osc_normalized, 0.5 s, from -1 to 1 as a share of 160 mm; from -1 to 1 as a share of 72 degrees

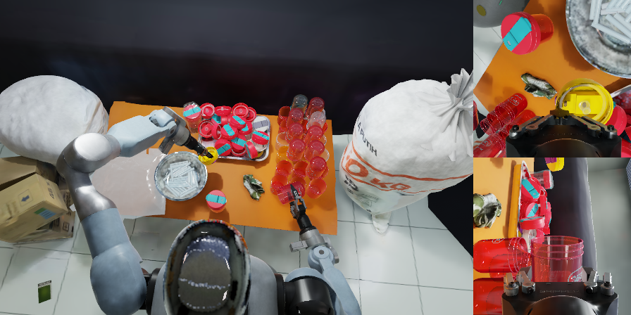R 406 -249 177, 93 34 -12, 13 -1 99, 72. L 532 79 189, -7 -58 -81, 66 59 -47, 1. Camera 2 -43 1387, 41 2 -91, 5 -100 0

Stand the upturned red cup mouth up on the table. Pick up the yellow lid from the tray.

[-0.150, 0.014, -0.170, 0.509, 0.217, 0.022, 0.40, -0.374, -0.292, 0.172, -0.319, 0.242, 0.137, 1.00]
